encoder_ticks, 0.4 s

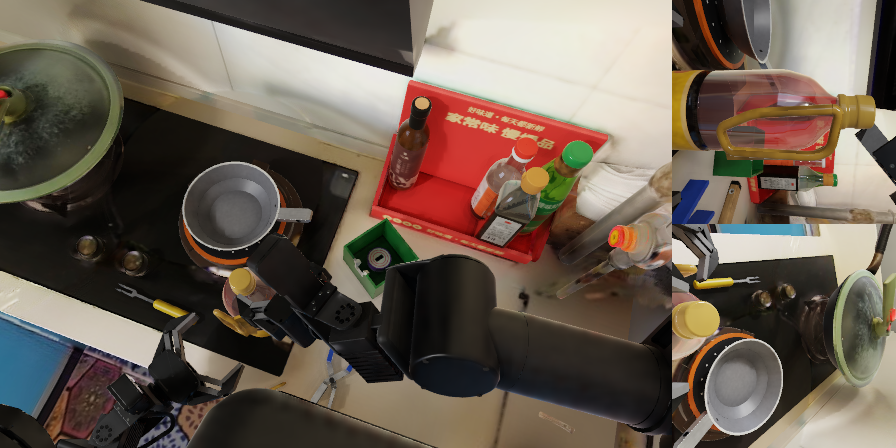R joints 120 -156 -93 -122 -81 41 -32, 284 174 245, 24 74 -63, 95 -31 0, 65. L joints 40 14 -1 -74 16 -56 -28, 218 238 80, 91 -42 -3, -42 -91 0, 107. Camera 148 22 886, 36 13 -93, 34 -94 0
3413,272,990,658,1131,2514,1680,65,2505,2211,2037,1202,2229,1414,1733,107

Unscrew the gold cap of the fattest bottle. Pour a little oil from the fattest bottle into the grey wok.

3482,200,982,625,1003,2473,1343,65,2505,2211,2037,1202,2229,1414,1733,107
